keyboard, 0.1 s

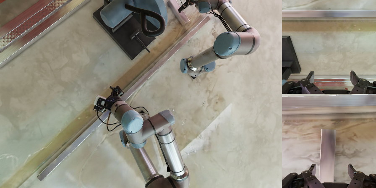R 627 1177 683, 0 100 0, -76 0 -65, 79. L 11 864 0, -35 87 36, -73 -1 -68, 87. Camera 1287, 23 97 0, 97 -23 0

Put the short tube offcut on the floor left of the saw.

R> f12 w1
